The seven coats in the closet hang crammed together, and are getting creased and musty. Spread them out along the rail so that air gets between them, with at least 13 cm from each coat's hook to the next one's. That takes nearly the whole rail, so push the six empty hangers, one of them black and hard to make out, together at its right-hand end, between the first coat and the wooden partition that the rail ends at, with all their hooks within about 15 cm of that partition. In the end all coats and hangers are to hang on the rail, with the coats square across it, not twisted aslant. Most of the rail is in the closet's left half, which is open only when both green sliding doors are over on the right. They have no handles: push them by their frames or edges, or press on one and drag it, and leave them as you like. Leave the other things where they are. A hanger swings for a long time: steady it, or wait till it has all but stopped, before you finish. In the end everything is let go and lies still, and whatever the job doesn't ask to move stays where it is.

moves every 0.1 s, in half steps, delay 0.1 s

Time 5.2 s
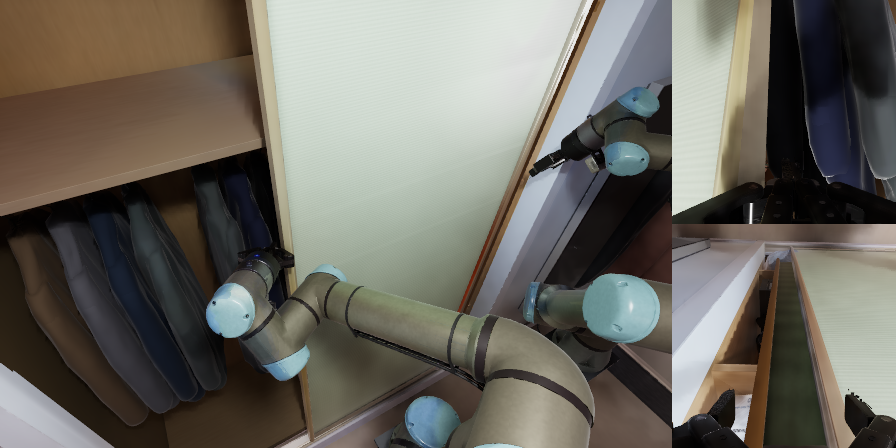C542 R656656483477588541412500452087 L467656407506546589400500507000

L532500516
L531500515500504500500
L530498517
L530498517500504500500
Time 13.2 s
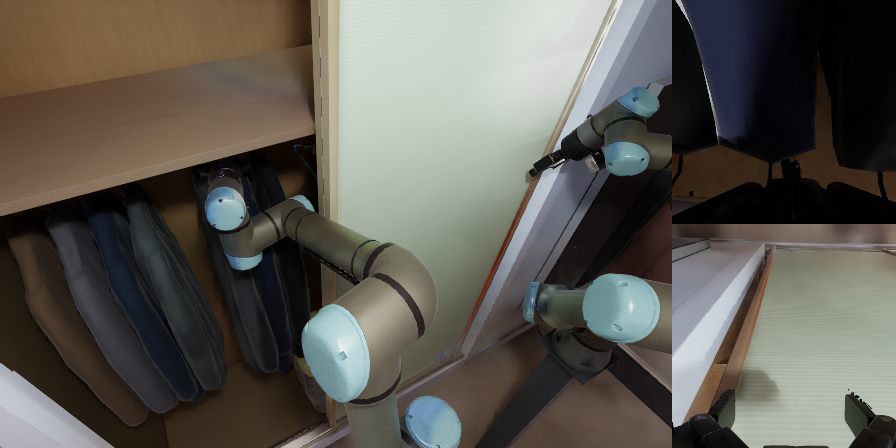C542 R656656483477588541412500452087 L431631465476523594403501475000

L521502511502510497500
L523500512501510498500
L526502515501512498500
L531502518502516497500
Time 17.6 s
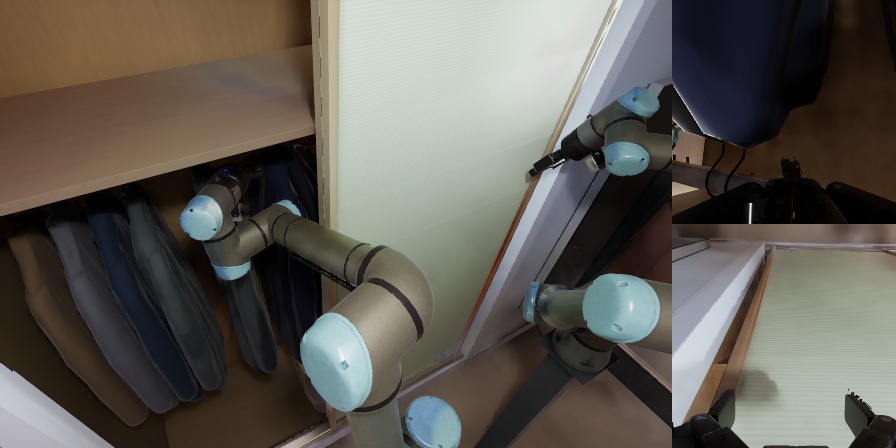C542 R656656483477588541412500452087 L446630460507521598400505506000

L477492473501490503500
L478492471501490503500
L477492473501488503500
L479492474498488503500
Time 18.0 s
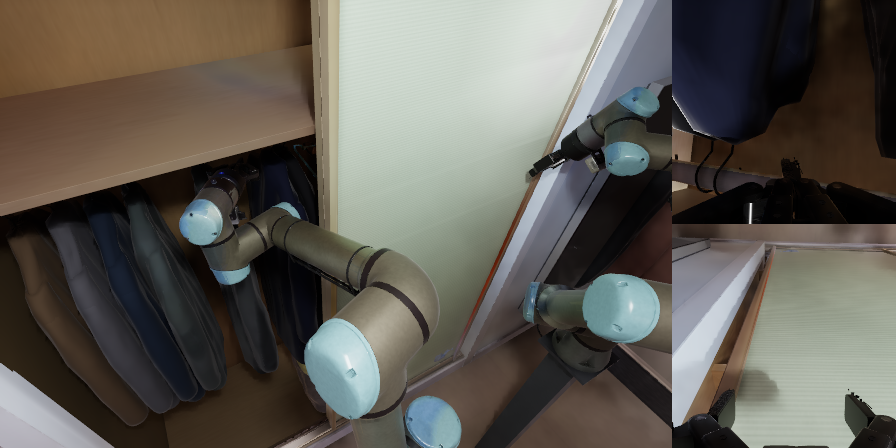C542 R656656483477588541412500452087 L442629456501521598400504500000

L480494475499490502500
L486494481499492502500
L488496482499492502500
L486494484499492502500
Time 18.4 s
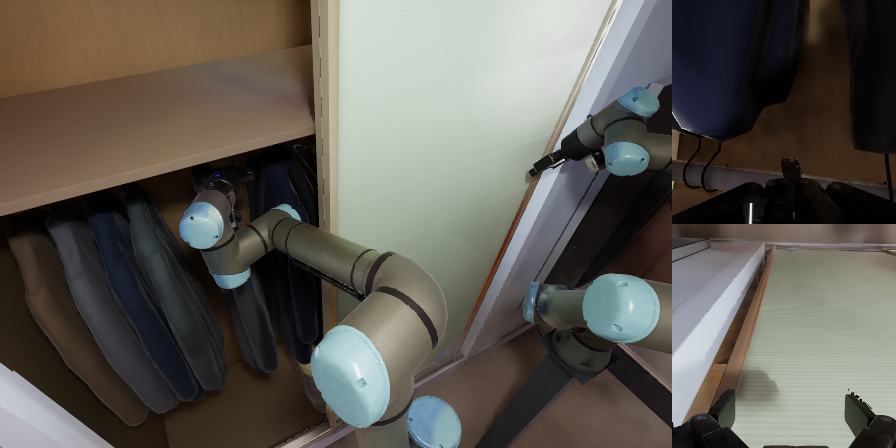C542 R656656483477588541412500452087 L439628452495522597400503494000

L485496483499494502500
L486496484499494502500
L489496484499494502500
L490496486500494500500
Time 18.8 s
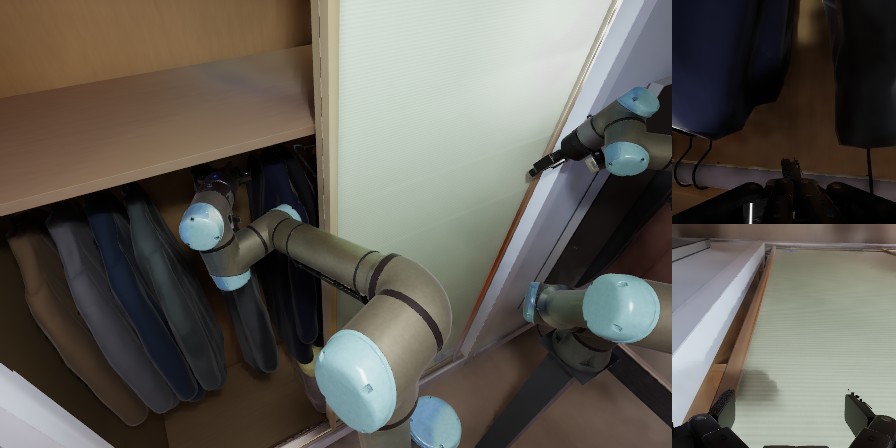C542 R656656483477588541412500452087 L437628450491523597400502490000

L490496486500494500500
L490496489
L492496487501496503500
L492498490
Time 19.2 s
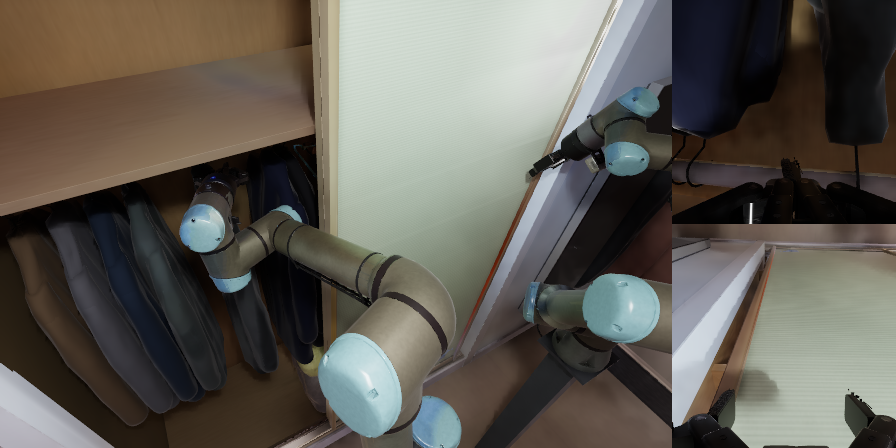C542 R656656483477588541412500452087 L435627448488523597401502487000

L494496491501496503500
L494496491
L495496492
L495498492500498500500
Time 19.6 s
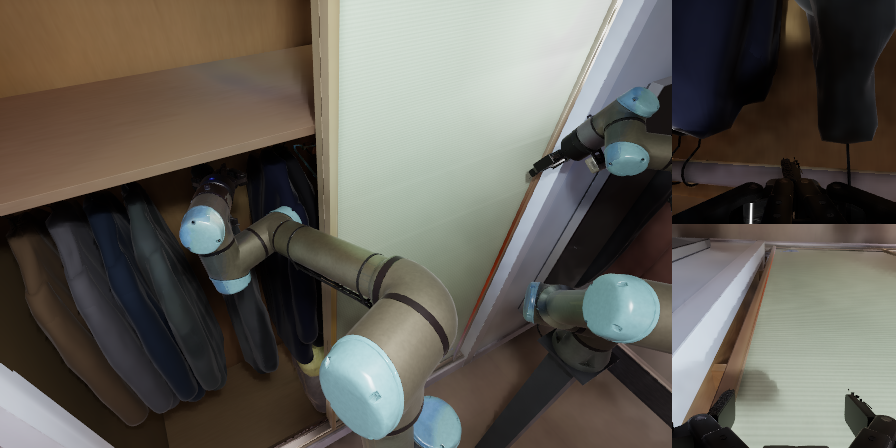C542 R656656483477588541412500452087 L434627447486522596401501486000

L496498495
L494498494500496500500
L494498494
L495496492
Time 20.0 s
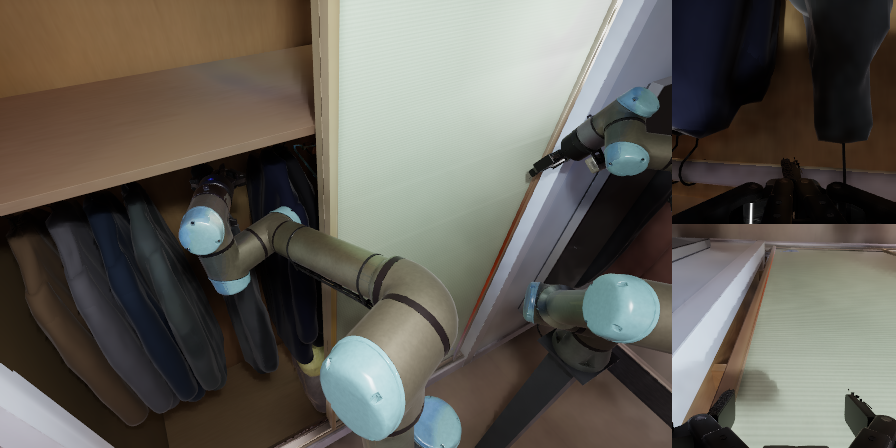C542 R656656483477588541412500452087 L433627446485523596401501484000

L497496493499498502500
L497496493
L496496495
L496498495500498500500
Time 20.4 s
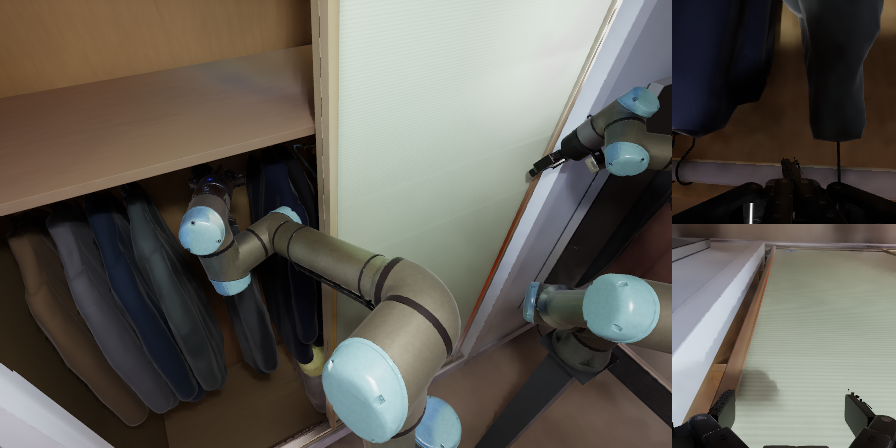C542 R656656483477588541412500452087 L432626445484523596401501483000

L496498495
L495498492502496501500
L497498493
L498498496
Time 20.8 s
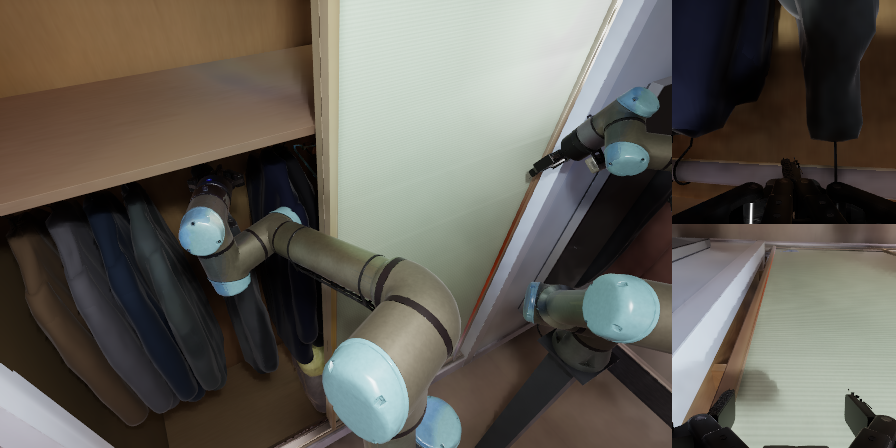C542 R656656483477588541412500452087 L432626444483523596402501482000

hold
hold
L489500495
L478500490
L470504488
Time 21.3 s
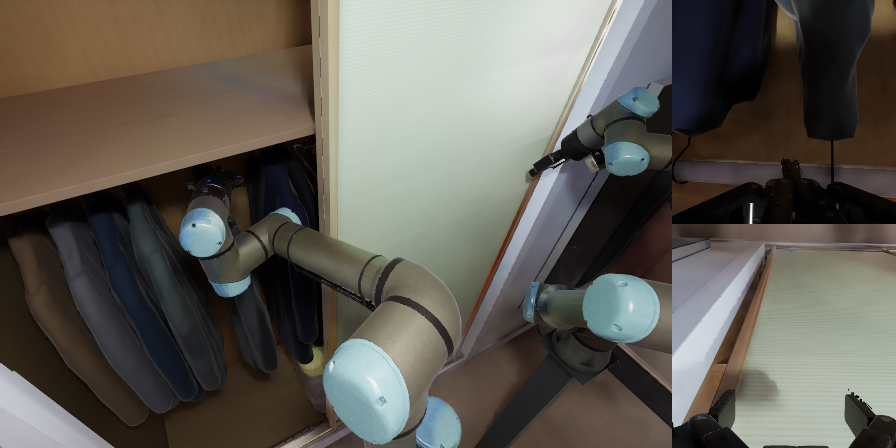C542 R656656483477588541412500452087 L431626444482522596402500482000

L469506489
L469506489
L470504490
L470506490
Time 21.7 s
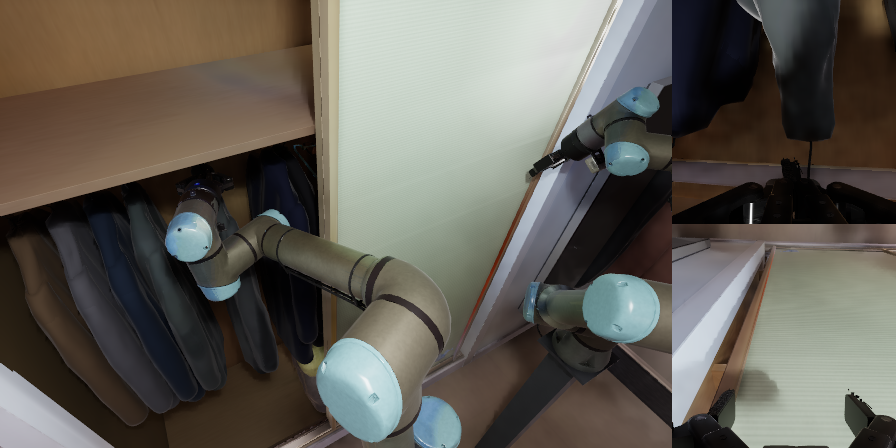C542 R656656483477588541412500452087 L425626442482522596402500482000

L470506490
L469506489
L469506489
L469506489
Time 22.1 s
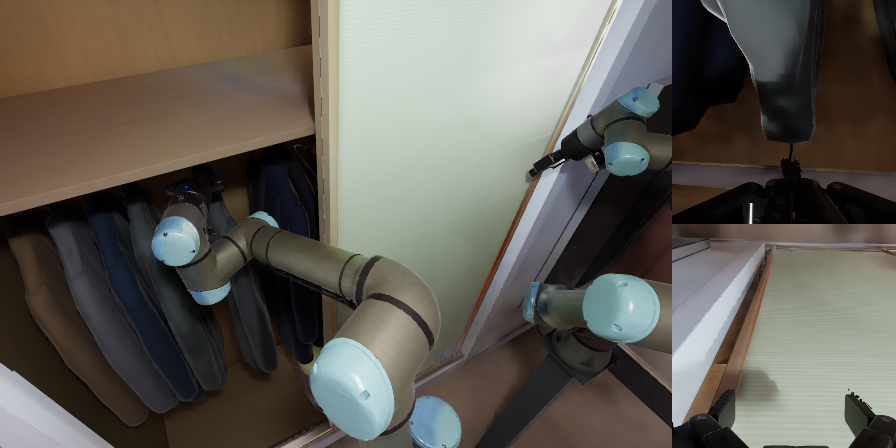C542 R656656483477588541412500452087 L420627440482522596402500482000

L470506490
L478510505498496499500
L484514518498490499500
L488516530500486500500
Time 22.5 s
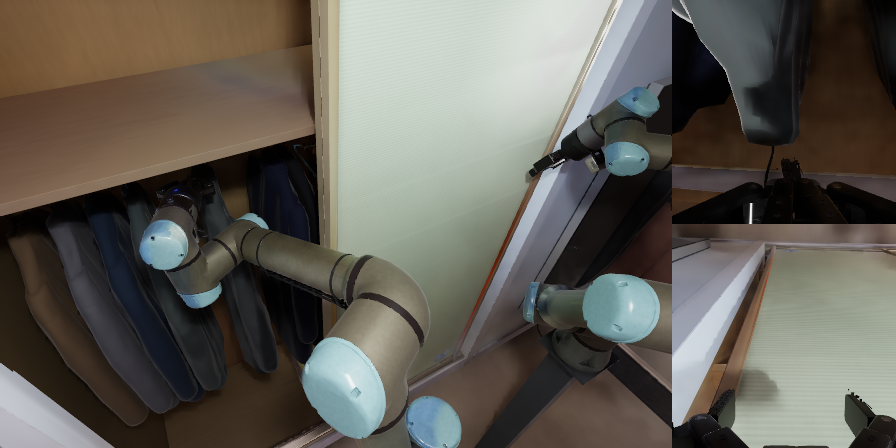C542 R656656483477588541412500452087 L415628439481523596402501480000

L489516528500486500500
L488516530500488500500
L488516526498488499500
L490510527500494500500
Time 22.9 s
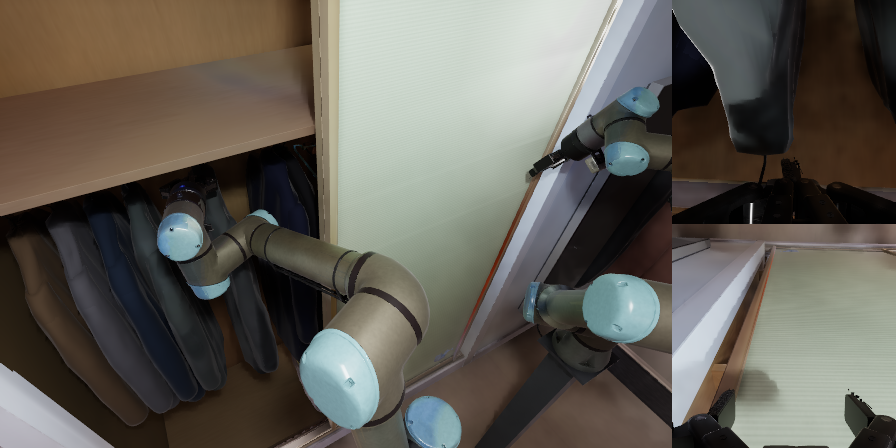C542 R656656483477588541412500452087 L413630444473523593404500472000

L492506528
L491502532
L490502534
L488502533
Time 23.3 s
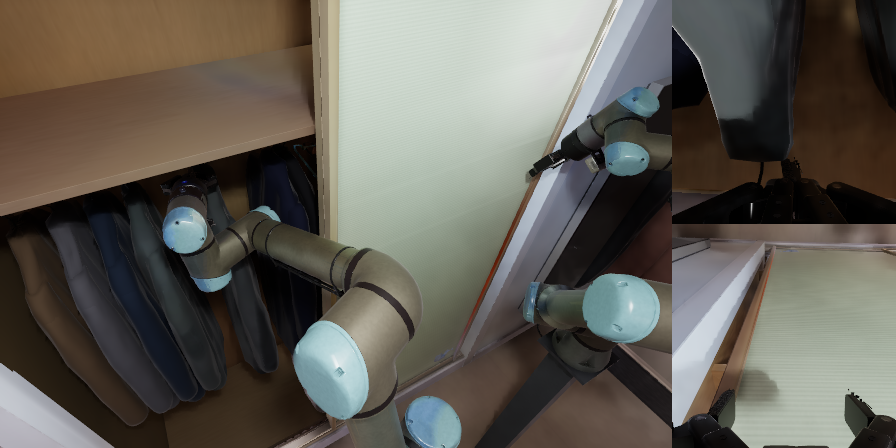C542 R656656483477588541412500452087 L412631449471523593405500470000

L488502533
L493504522
L506504516
L520502513
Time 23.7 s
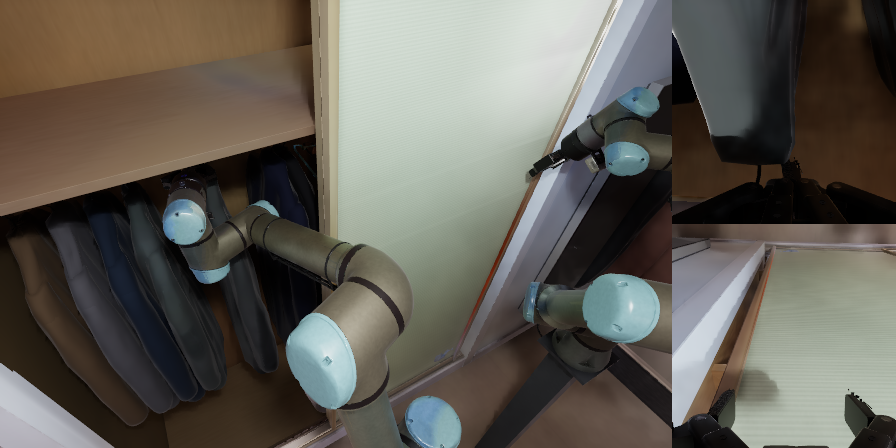C542 R656656483477588541412500452087 L410631454471523593405500470000

L530502517
L531498515
L531500515
L531500515
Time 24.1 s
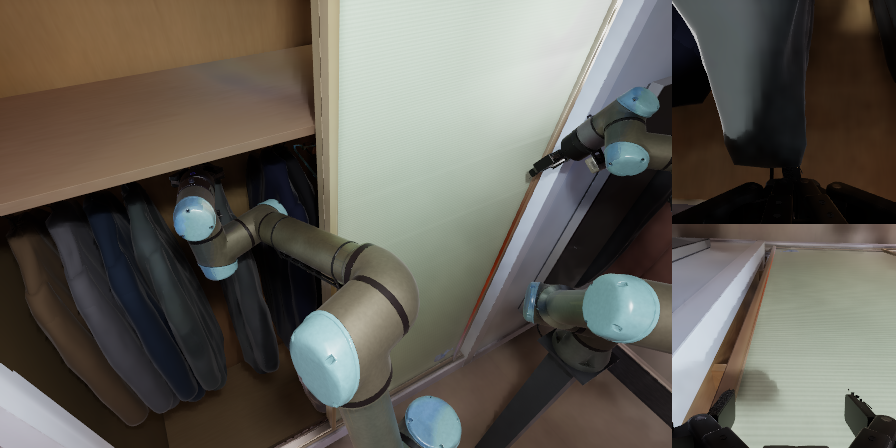C542 R656656483477588541412500452087 L415631457471523593405500470000

L521500511
L523500512
L526500512
L532500516
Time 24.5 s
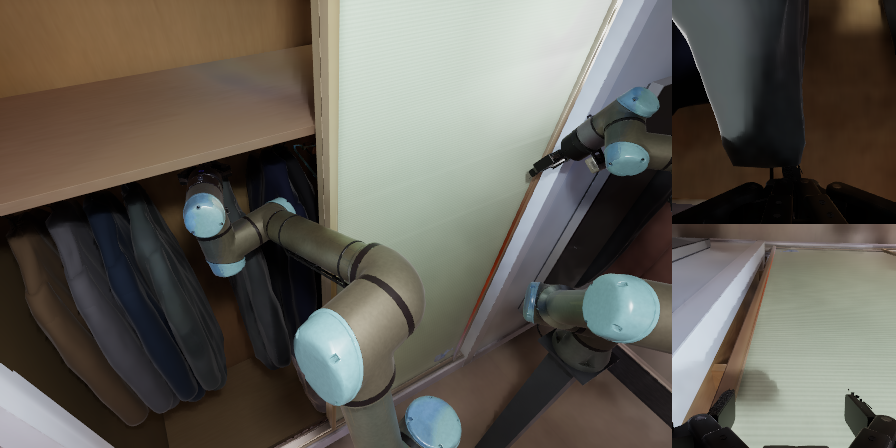C542 R656656483477588541412500452087 L419631459471523593405500470000

L531500515
L530500517
L531500515
L522500510
